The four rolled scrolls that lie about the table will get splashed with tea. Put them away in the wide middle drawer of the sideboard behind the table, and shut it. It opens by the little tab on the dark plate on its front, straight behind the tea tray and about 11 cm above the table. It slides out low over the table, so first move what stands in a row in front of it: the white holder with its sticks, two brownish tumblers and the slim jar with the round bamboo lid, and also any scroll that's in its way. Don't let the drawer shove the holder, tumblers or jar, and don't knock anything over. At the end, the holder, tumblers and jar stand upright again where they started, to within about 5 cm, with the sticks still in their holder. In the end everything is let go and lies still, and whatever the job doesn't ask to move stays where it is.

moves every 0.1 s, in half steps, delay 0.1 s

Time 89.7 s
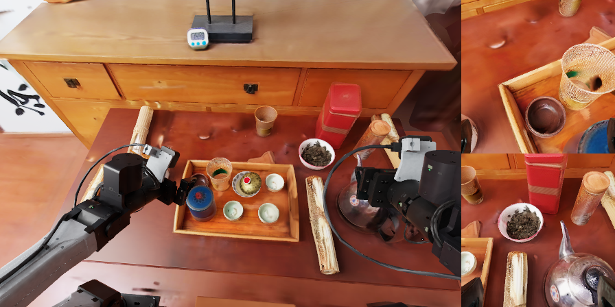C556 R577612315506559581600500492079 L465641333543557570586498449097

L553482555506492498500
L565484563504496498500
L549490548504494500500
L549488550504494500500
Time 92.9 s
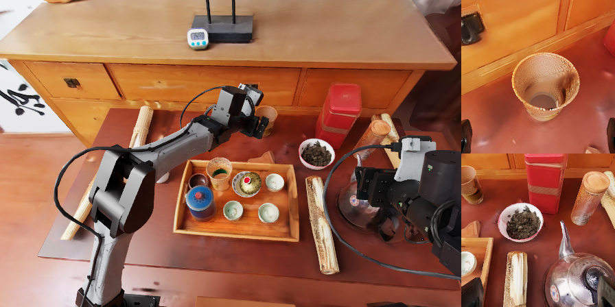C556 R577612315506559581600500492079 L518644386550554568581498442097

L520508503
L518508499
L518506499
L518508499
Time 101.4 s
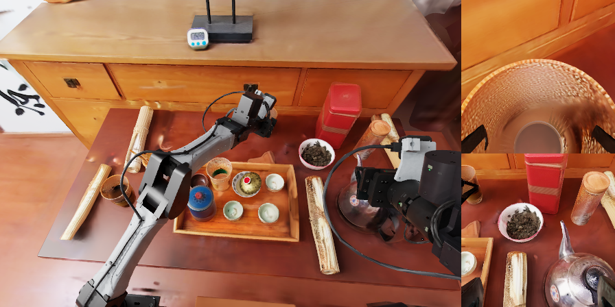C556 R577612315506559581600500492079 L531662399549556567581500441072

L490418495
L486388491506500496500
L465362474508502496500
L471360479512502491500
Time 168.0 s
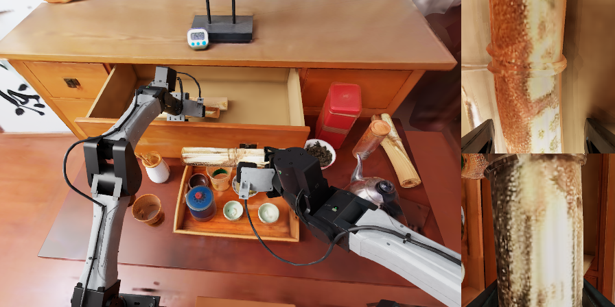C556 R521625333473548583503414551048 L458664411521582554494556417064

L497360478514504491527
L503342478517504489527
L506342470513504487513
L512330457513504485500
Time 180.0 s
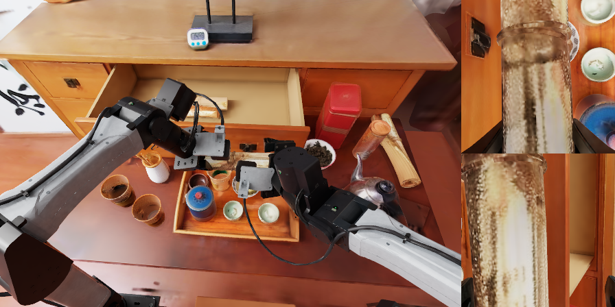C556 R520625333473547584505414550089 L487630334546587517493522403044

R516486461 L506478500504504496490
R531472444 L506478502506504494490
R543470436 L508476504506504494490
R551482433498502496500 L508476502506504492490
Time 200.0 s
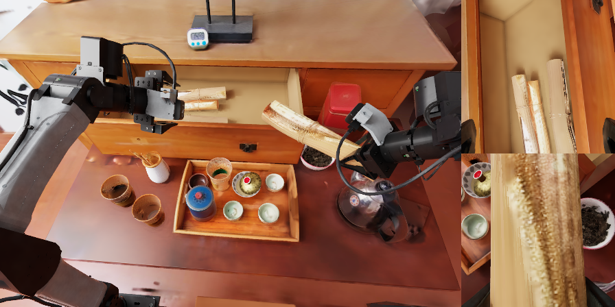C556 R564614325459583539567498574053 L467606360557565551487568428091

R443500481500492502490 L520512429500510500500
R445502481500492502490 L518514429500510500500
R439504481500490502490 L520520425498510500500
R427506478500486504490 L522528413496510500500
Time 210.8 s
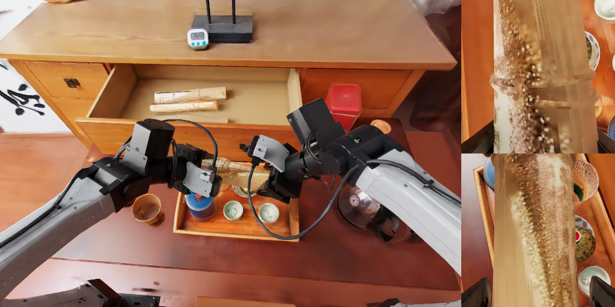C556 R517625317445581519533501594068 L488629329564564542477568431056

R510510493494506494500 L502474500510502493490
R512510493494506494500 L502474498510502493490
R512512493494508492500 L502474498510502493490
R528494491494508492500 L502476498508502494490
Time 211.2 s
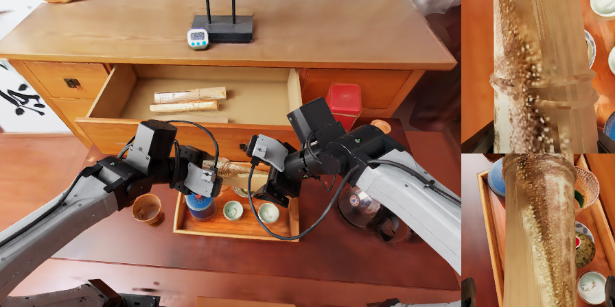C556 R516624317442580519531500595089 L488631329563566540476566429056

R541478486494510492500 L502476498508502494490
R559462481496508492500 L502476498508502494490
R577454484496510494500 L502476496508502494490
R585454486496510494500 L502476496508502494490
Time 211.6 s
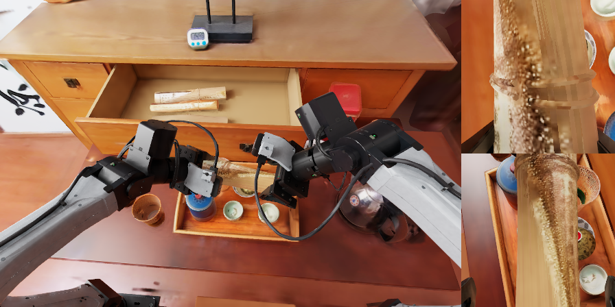C556 R520619314443580518530501595089 L488631329563566541476566429056

R562474491496508494500 L502478496508502496490
R564488491496506492493 L502478496506502496490
R577498486492506492493 L500480496506502496490
R595496485492508492486 L500478496506502496490
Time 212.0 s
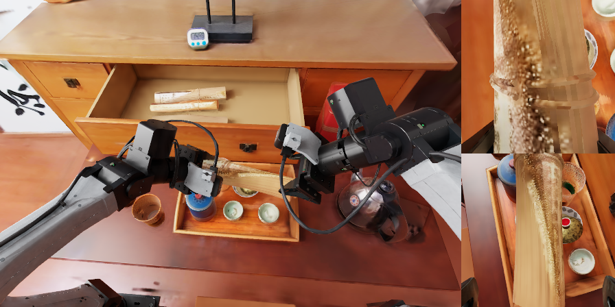C556 R530612313442580519531500595084 L488631329563566541476567429056

R573494488496506494486 L502478496506502496490
R570508490498506494486 L492472504506500496490
R578524490498510492486 L483466515506500496490
R581536488494512492486 L481462519506500496490
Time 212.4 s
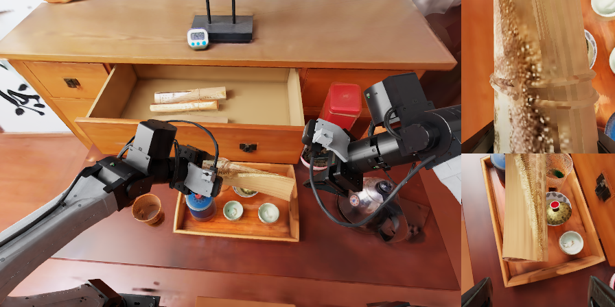C556 R541609313443579523533496594063 L487631329563567541476566429056

R564562491494522492486 L472444537508498496490
R546582500496530492486 L467430550508500496490
R528588503494538494486 L459426562508498496490
R524586503490546495486 L459428564508500496490
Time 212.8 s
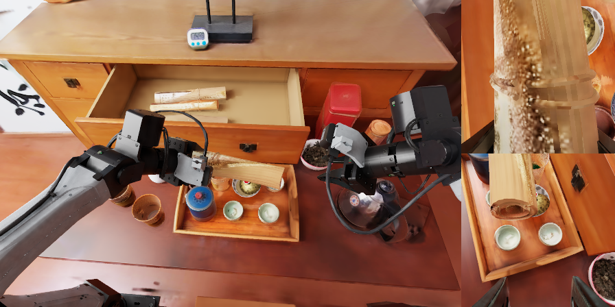C556 R549613316444575535538485591040 L480627335559569543479564426056

R520582501486548495486 L467432558508502496490
R516580501484550497486 L467434560508502494490
R514578503484552497486 L467434562506500494490
R514578505484554499487 L463432566506500494490
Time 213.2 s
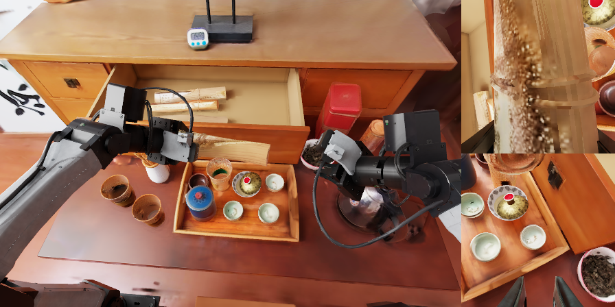C556 R549618319448571548549479584021 L473622343556570544482562424056

R520570501480546497491 L478444547508502494490
R522570503480546499500 L478446549508502494490
R518568509486548501500 L477448553504500494490
R514572509490550501500 L468444572506496494490
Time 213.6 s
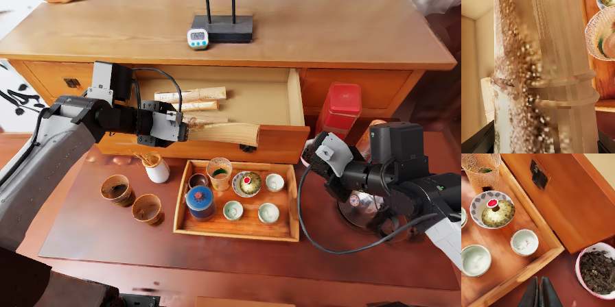C556 R547621322454568557561478576004 L467617352555571545485560422056

R520566501486544499500 L477454553506500494490
R522566503486546501500 L479464553506500494490
R521564511492548502500 L477468561506498494490
R517568511494550504500 L472472578504496492490
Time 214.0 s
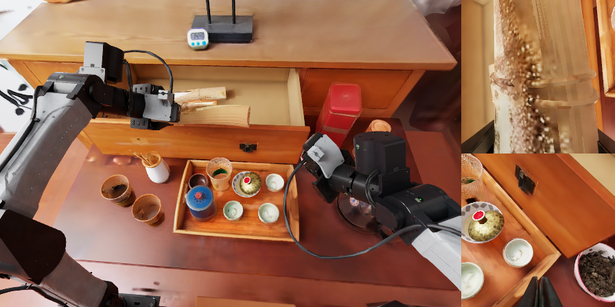C556 R544625325459563566571477567004 L462613362553572546489559420056

R524566503488544501500 L479478555504498494490
R526566505488544503500 L483488555504498494490
R523564513494546504500 L483494559504498494490
R519572515496548506500 L478502575504494492490
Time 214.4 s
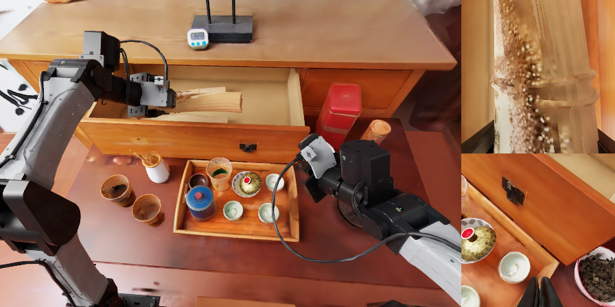C556 R541626329465556575580477555004 L457614373551572547494557418056

R526576507488542503500 L481504553502496492490
R528580507488544503500 L484512549502496492490
R525574513494544506500 L485512553504496494490
R519578515496546508500 L481520565504494494490
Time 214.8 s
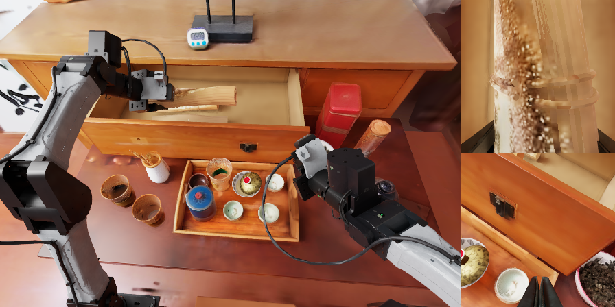C556 R539628332470548582587479544004 L453619383549573547497556417056

R528580507490540503500 L484514549504496494490
R530580506490540505500 L484522547504494494490
R527572511496542506500 L485522551506494494490
R521578513499544510500 L481532559506492496490
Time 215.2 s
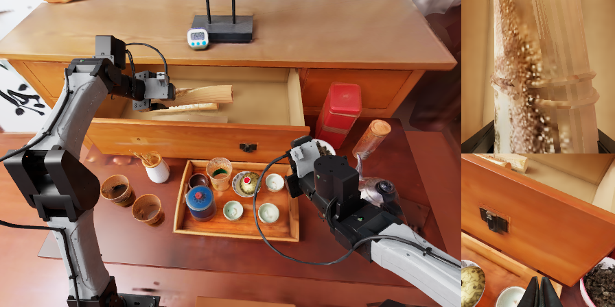C556 R537630336475540588592482534004 L451626390548573548500555416056

R528580503492538504500 L484526545504494496490
R532578504494538504500 L482532543502494498490
R526570509500538508500 L482532547506492498490
R521576511503540512500 L479540557506492500490
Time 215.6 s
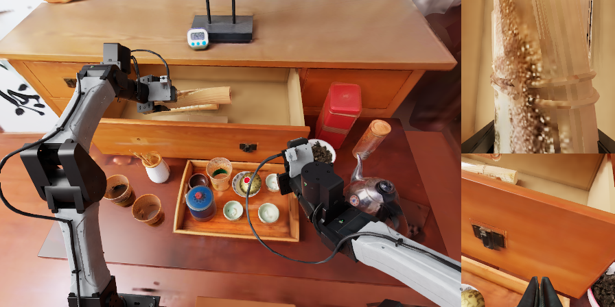C556 R534632339481531593596487524004 L449635397547574549502554416056

R530582500492536504500 L480532539502492500490
R532580500494534506500 L480540539502492500490
R530570504501534510500 L480540545506492500490
R526576505501534510500 L480540545506494500490
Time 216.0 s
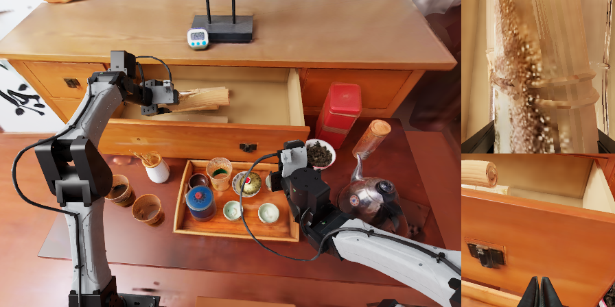C556 R532634342486524596598492516003 L447643402545574549504553416056

R528582499494530504500 L480546539502494500490
R530574496492528504500 L482536537504494502490
R532566494492526502500 L484520535508494500490
R534562492490524501500 L487500529508496500490
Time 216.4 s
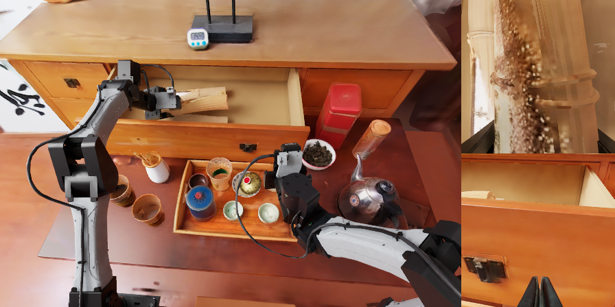C556 R530636345492514599600499509003 L446654407543575550506553415056

R533560488488520499500 L489500523506496500490
R531554488488518499500 L489506523
R531556486486518499500 L489510521
R531558486486516499500 L489512521
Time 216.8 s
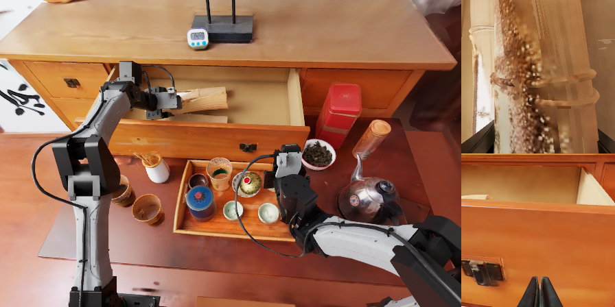C556 R531637346494513599600500506003 L445656410542574552507554416056

R529556486486516499500 L489514519
R529558486486516499500 L489518519
R529556486486516499500 L489522519
R529558486486516499500 L489520515
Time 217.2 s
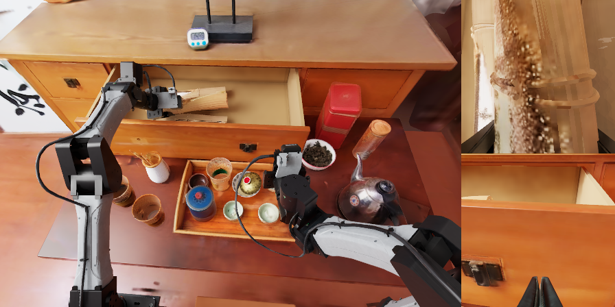C556 R531637346494513599600500506003 L445656411542574553507555417056

R529558486486516499500 L489520511
R529558486486516497500 L490518507
R529556486486516497500 L490518507498498500522
R529556486486516497500 L490518507498498500522
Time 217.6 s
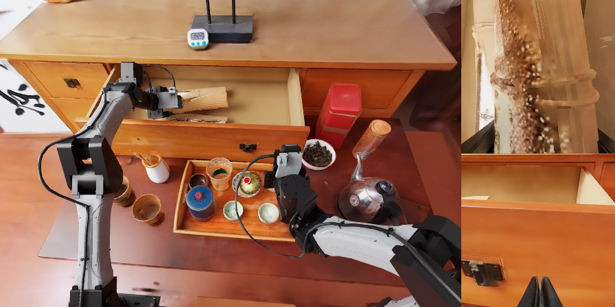C556 R531637346494513599600500506003 L445657412542573553507556418059

R529556486486516497500 L490520505498498500514
R529556486486516497500 L490530501
R529556488486516497500 L492530500494498500500
R527548489488514499500 L492530500494498500500
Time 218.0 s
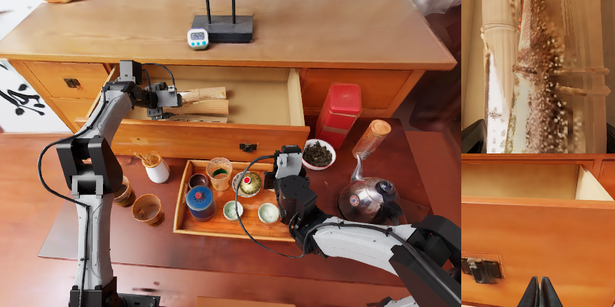C556 R531638345495514599600500505003 L445655413542572555507558419076

R522532493492512500500 L492530500494498500500
R518522495494510500500 L492530500
R516520495494508498500 L492530500
R514520495496508498500 L492528498
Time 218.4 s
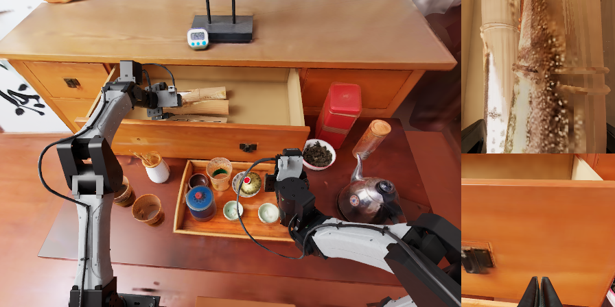C556 R533641345498517599600500502003 L445656413542572555507558419076

R514518495496508498500 L492526498
R514518495496508498500 L492526498
R514516495496506498500 L494526498
R514516495496506498500 L494526498
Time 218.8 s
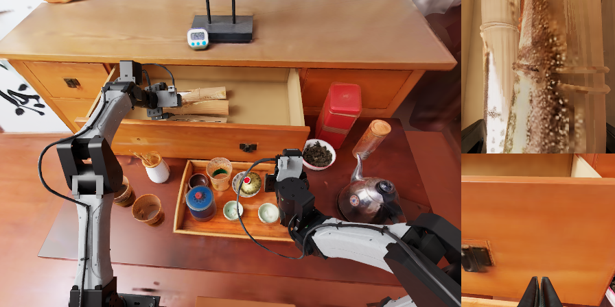C556 R533642345498517598600500502003 L445656413542572555507558419076

R514516495496506498500 L494528498
R512516495496506498500 L494526498
R512516495496506498500 L494526498
R512516495496506498500 L494526498
R512516495496506498500 L494526498
R514516495496506498500 L494526498
R512516495496506498500 L494526498
R508512498 L494526498
R506510498 L496526498
R506508498 L496526498
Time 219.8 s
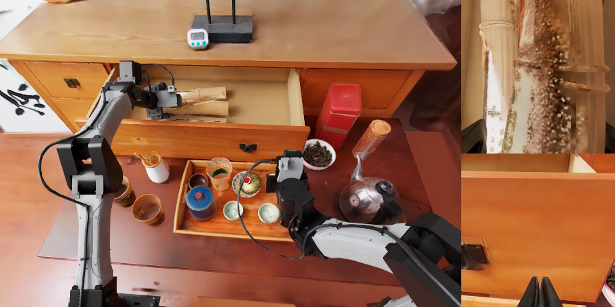C556 R534643344500518598600499500003 L445656413542572555507557418076

R506508498 L496526498
R506508498 L496526498
R506508498 L496526498
R504508498 L496524498
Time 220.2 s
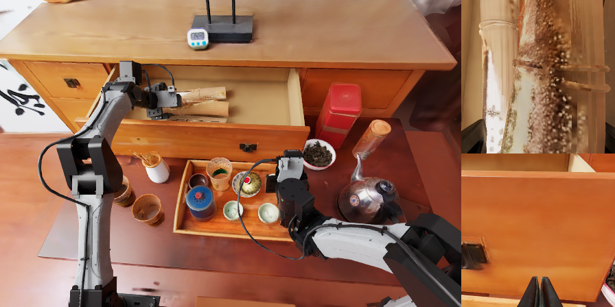C556 R534643344500518598600499500003 L444656413542572555507557418076

R504508498 L496522498
R504506498 L496522498
R504508498 L498522498
R504506500 L498522498
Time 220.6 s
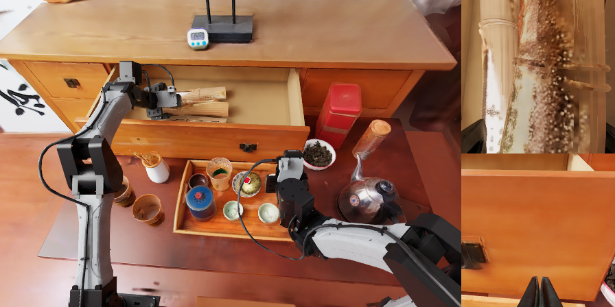C556 R534643344501518598600499500003 L444656414542572555507557418076

R504506500 L498522498
R504506500 L498522496
R504506500 L498522496
R502506500 L498522496
R502506500 L493502486
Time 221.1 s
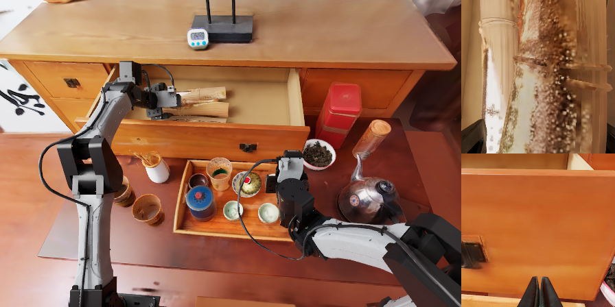C556 R534643344501519598600499500003 L444656414542572555507557419076

R502504500 L487482477496498498500
L486452471496496496500
L486424467498494492500
L489396473502494492500
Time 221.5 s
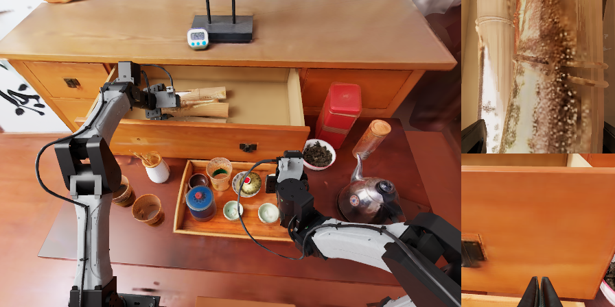C556 R534643344501519598600499499003 L443656412542574553509555417076

L493396482508496492500
L499366490516496491522
L506338492521494489522
L506342496523496489511
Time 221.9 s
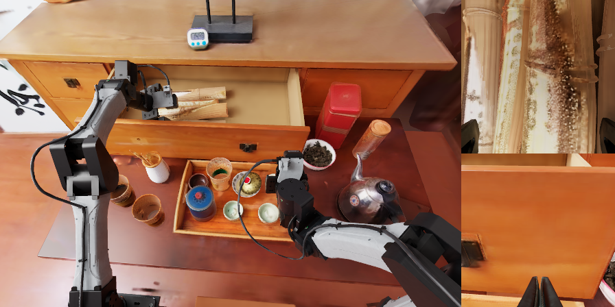C556 R534644344501519598600499499003 L442654407541577548513548413092

L508330496525494487500
L510354495521498489500
L508370496522498491500
R503504510 L509358486521498489500
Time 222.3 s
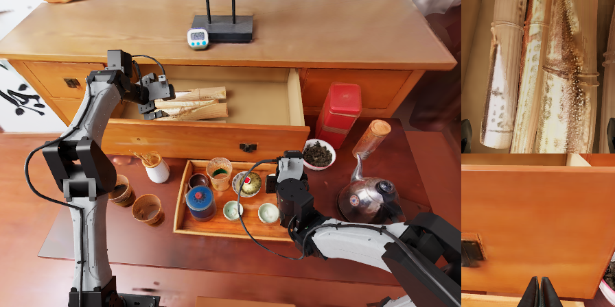C556 R534644344501519598600499499003 L442645407542575551518548414097

R503508522 L511346471519494485500
R499506520 L511352475521496487500
R498494530 L510338469521496485500
R498480530506498506500 L510370469517498487500
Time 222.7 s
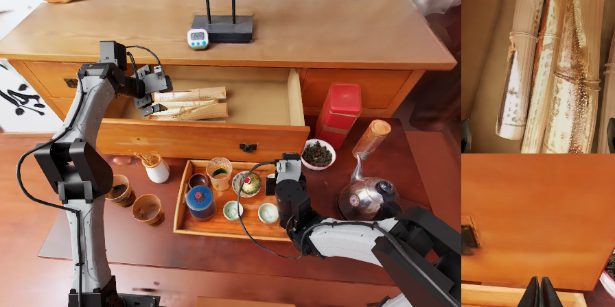C556 R535648344502522597600496499003 L442635405542573554523550416097

R496476538508498506500 L508380456513496483500
R494474542508498508500 L505372440513494481500
R494476546508498506500 L504360424513492477500
R496474538508498506500 L503370440515494481500
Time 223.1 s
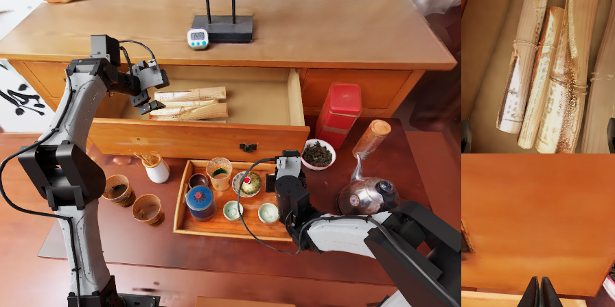C556 R535649348502523597600497498003 L443627399544571555529547416097

R496472536508496506500 L502390430511494479500
R494470538508496506500 L500416418507492480500
R494470544508496504500 L497428404503492478500
R494470536508496504500 L500422424507494482500
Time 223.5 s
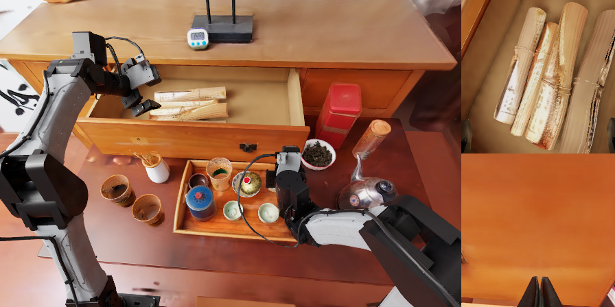C556 R536650351502523597600498498003 L442619389546568557537543418097

R496472536508496502500 L500426422509496480500
R496474538508498502500 L500442414507496480500
R496474542508498502500 L497456400503494478500
R496474534506498502500 L500450422507496482500
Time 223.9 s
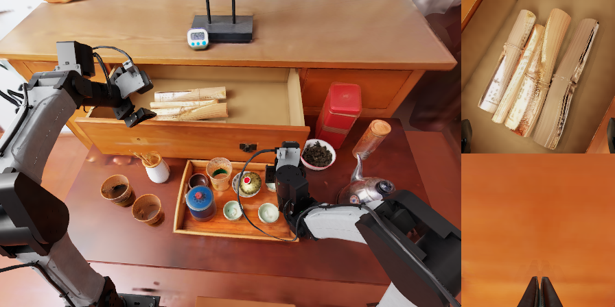C556 R536650355502522598600499498003 L440617377549566557545537419097

R498472540506496502500 L502456422509496484500
R498472546506496502500 L502468418507498482500
R499474552506496500500 L499480404503496482500
R498476548506496500500 L500472426507498484500
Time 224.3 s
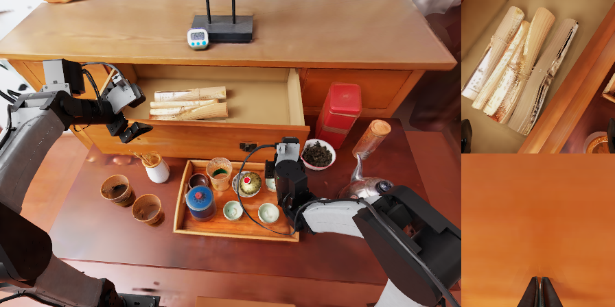C556 R536649358502522598600499498003 L439619365551565557551531420097

R501474558508496500500 L502474428507498486500
R501472568506498500500 L502484424507498484500
R502472578506498500500 L499494412505498484500
R503470568508496502500 L500484430507500486500
